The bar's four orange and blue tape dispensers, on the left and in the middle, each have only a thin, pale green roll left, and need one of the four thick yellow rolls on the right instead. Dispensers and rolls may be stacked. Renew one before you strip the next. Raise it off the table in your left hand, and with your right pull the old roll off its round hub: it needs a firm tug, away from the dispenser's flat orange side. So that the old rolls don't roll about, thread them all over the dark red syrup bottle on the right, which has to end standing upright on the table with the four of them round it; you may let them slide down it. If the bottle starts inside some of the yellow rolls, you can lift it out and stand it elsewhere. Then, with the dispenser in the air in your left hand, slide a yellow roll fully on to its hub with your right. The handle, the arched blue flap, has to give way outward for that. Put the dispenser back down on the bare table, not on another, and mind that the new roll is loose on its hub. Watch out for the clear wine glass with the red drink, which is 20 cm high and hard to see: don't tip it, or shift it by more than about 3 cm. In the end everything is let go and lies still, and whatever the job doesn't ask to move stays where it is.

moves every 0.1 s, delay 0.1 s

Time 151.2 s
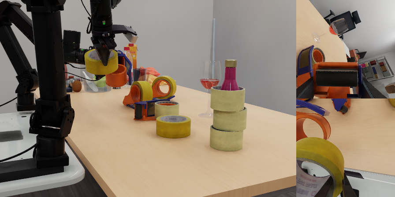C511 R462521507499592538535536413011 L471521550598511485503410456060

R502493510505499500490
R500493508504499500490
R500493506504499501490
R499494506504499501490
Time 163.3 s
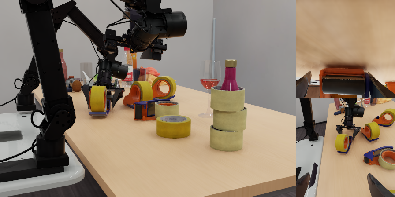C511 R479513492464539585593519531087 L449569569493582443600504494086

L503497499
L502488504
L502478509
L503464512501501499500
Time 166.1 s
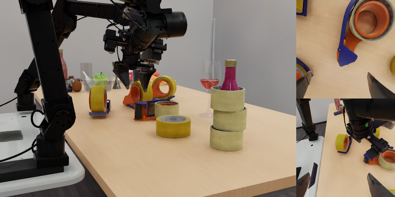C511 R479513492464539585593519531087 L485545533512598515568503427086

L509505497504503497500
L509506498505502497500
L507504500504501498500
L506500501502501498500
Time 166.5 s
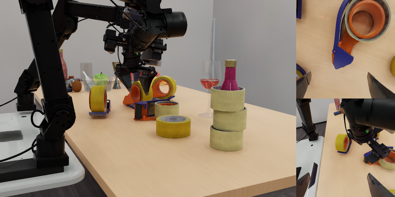C511 R479513492464539585593519531087 L487547531514597518566504425086

L505499502
L504500503
L504500502
L504500502
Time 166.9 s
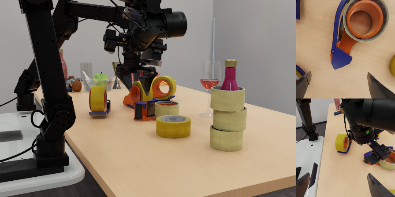C511 R479513492464539585593519531087 L487547531515597518565504424086

L503500502
L502500502
hold
hold
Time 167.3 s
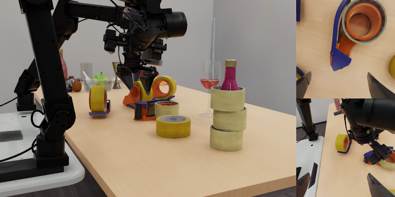C511 R479513492464539585593519531087 L488547531516597519565504424086

hold
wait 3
L501509500500500499487
L502517501499500499487
L504521501498500498492
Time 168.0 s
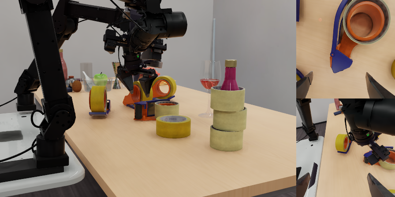C511 R479513492464539585593519531087 L488550532515597519565505424077

L506517501497500498500
L506514500497501498500
L504508498497501498500
L503507498
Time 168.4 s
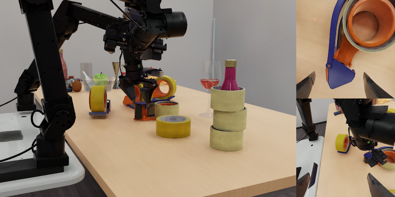C511 R479513492464539585593519531087 L489558533517597518565503424073

L503506498
L502505499
L502506499
L502506499
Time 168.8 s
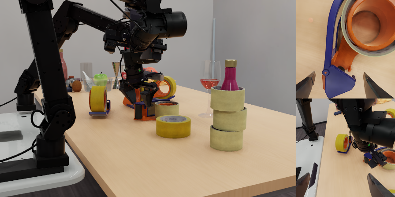C511 R479513492464539585593519531087 L490561534518597518565502424073

L502507499
L501508499
L500506498
L500502498
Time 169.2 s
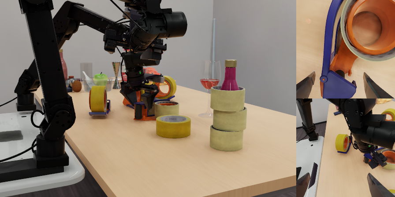C511 R479513492464539585593519531087 L490563534518597517565501424073

L500501497
L500501497
L500501498
L500501498
hold
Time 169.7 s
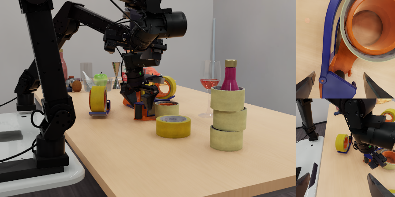C511 R479513492464539585593519531087 L490563534518597517565501424073

hold
hold
hold
L500500500500500500460
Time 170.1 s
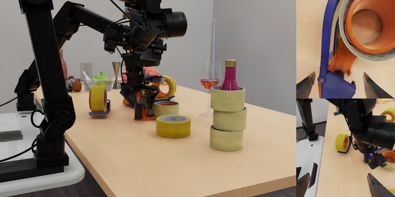C511 R479513492464539585593519531087 L490563534518597516565501424073

L500500500500500500460
L500500500500500500460
L500500500500500500460
L500500500500500500460
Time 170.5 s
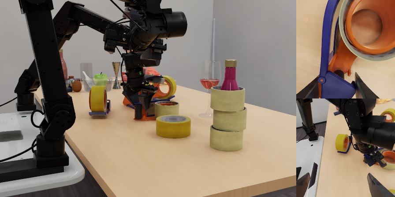C511 R479513492464539585593519531087 L490563534518597516565501424046

L500500500500500500460
L500489500
L500479500
L495468499499504498490
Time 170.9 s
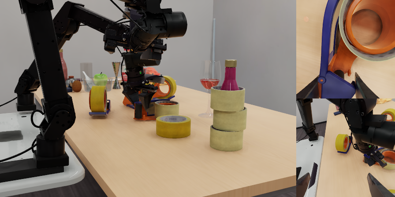C511 R479513492464539585593519531087 L490562533517597516565501424046

L490463497497508497490
L492470498497507497490
L490480496495510495490
L484487494493515495490
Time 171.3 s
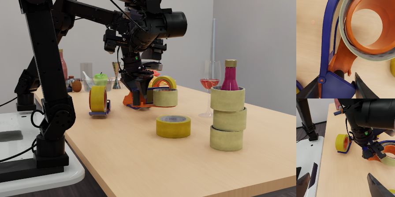C511 R479513492464539585593519531087 L488552533521597510559496419046

L484483491491518493490
L488480490490518490490
L488482490490518490490
L487483490490519491490
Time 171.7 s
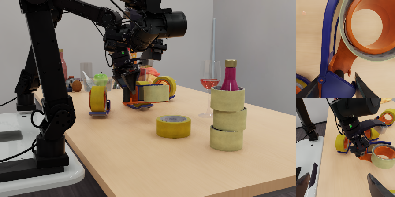C511 R479513492464539585593519531087 L480547530527596494540484410046

L487482489490519491490
L487482489490519491490
L486482489490519491490
L486482489489519491490
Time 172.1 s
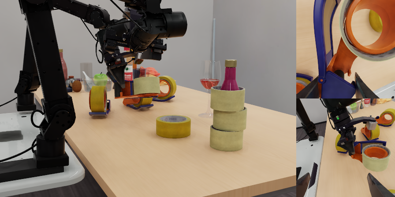C511 R479513492464539585593519531087 L473543528531592477517470406046

L485482488489519491490
L485482488489519490490
L485482488489520490490
L485481488489520491490
